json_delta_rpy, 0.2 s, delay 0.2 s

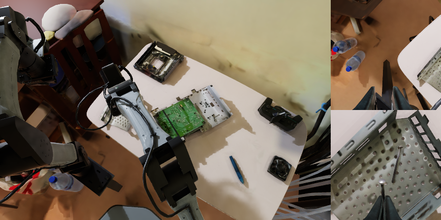R 257 259 54, 18 33 -93, 87 -49 -1, 3. L 155 431 211, 13 14 -98, 74 -68 0, 18. Camera 34 -71 789, 36 23 -90, 54 -84 0

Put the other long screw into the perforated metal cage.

{"right": {"position": {"x": 0.7, "y": 0.8, "z": -7.8}, "grip": 0.00}}
